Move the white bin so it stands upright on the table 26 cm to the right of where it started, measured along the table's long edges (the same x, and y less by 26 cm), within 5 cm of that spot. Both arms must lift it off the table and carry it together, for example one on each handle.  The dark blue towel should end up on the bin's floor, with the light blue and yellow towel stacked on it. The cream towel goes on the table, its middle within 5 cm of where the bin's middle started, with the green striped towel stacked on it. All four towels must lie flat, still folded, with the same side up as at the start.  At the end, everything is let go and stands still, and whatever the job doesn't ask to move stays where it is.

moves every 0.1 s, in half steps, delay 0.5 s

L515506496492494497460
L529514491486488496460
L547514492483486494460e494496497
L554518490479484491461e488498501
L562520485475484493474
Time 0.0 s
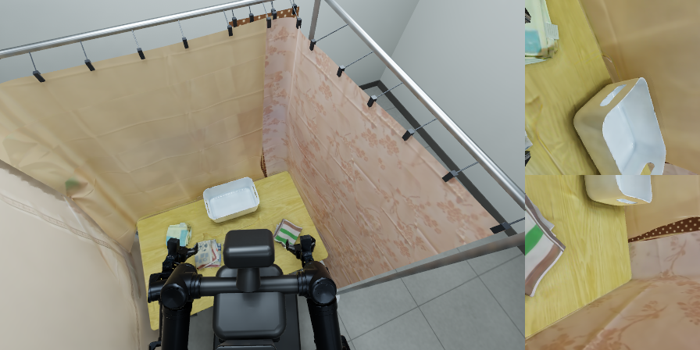C560 R546829346487556582599499517107e559770221 L404830342517556581598501479107e421775220

L566520488475480491485
L567516492477478489500e529530526
L565518494477478489500e530534532
L561520491477482491500
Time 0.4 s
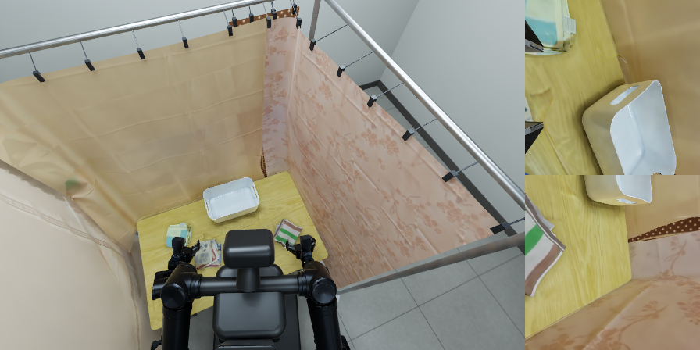C560 R546829346487556582599499517107e559770221 L409834340511564576599496489061e423775220

L565518494477480491500
L565518494477478491500
L560522491475480491500e489526539
L556526487473480491500
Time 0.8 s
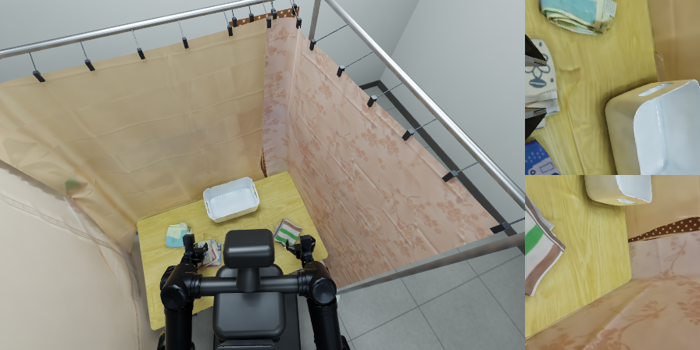C560 R546829346487556582599499517107e559770221 L421840335504578562599490506041e427780224

L554526488475480493500
L539516497487488494500
L535514496489492495500e496508516
L531514492487488494500e494508515
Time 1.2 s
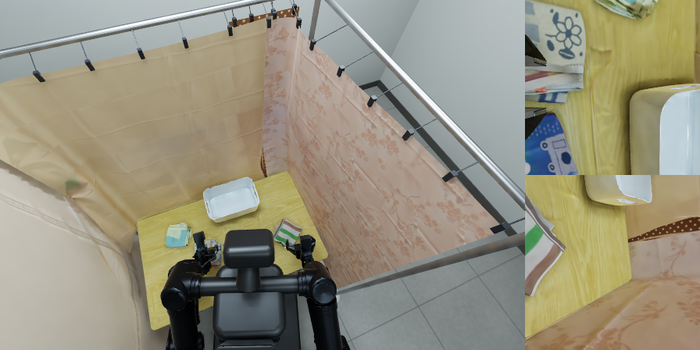C560 R546829346487556582599499517107e559770221 L434844332500588548596487524041e432786231

L533516492487490494500
L527512495488492497500
L524508499490492497500e490506513
L518508498492494497500e479504509
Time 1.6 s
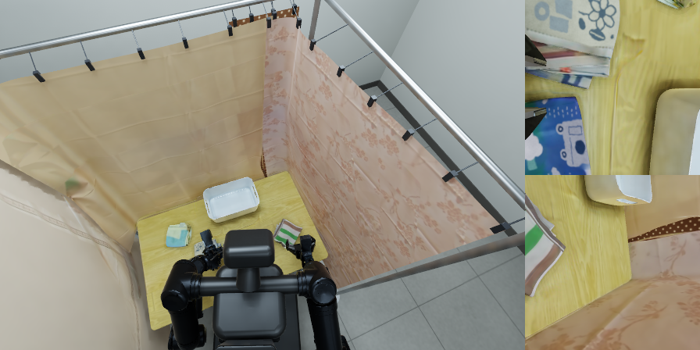C560 R546829346487556582599499517107e559770221 L443848330500594534592487537041e433789237

L515508496494498499500
L512506497496498500500
L512504499496496498500e477502507
L512504499496496498500e465502508
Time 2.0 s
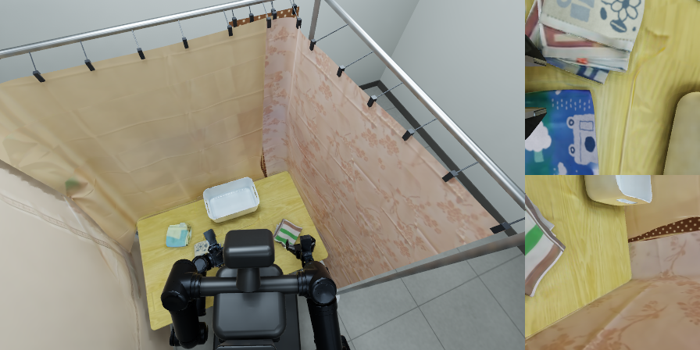C560 R546829346487556582599499517107e559770221 L448850328500597525589488545041e433791239

L510506497494498499500
L510504497
L506502501e479500506
Le475498503
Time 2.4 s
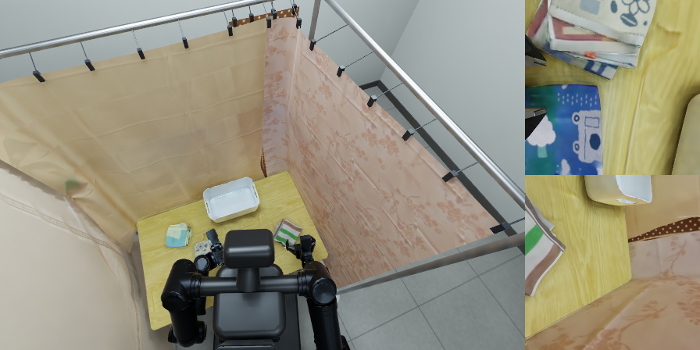C560 R546829346487556582599499517107e559770221 L451852328501598521587489548041e431791241

hold
hold
hold
hold
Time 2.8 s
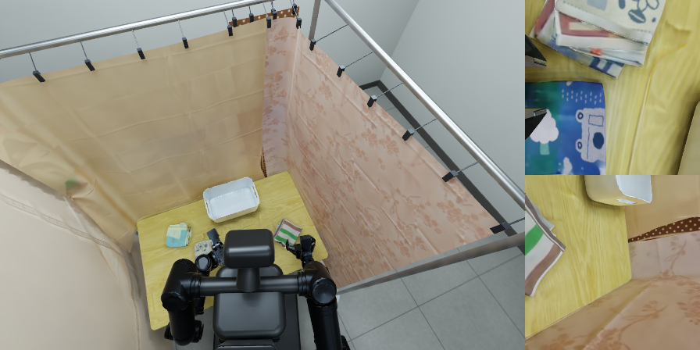C560 R546829346487556582599499517107e559770221 L453852327501598519586489550041e428792242

L502516502500498500500
L503532504500496500500
L506538503e471500511
L506532501e458500513
L500528500
L502520500500500500500
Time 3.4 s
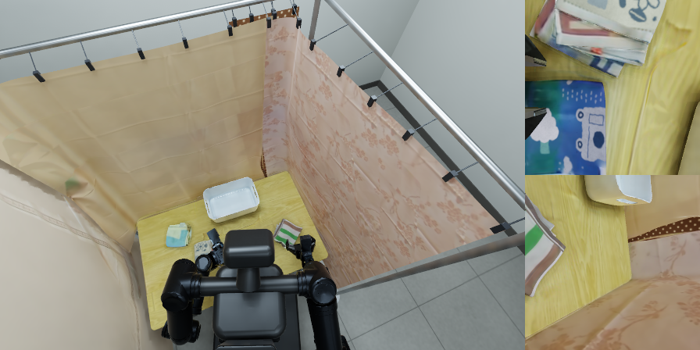C560 R546829346487556582599499517107e559770221 L453853327501598519586490550041e425792242

L500516500e471498511
L502514500e464498512
L500514500
L502512500
